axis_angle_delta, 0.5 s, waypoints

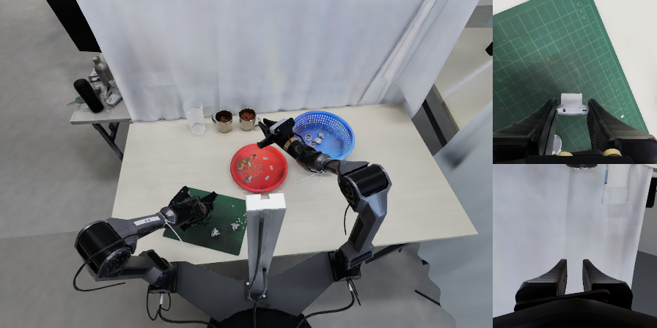R 465 -67 249, 81 57 -11, -58 82 -3, 18. L 204 176 80, 35 1 -94, 66 -71 24, 33. Camera -161 35 972, 53 -3 -85, -6 -100 0

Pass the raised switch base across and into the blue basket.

right position: 0.0 0.0 0.0; rotation: -0.67 0.74 0.06 0.1; gripper: 1.9
left position: 8.0 -6.7 17.4; rotation: -0.95 -0.17 -0.25 30.7; gripper: 0.0
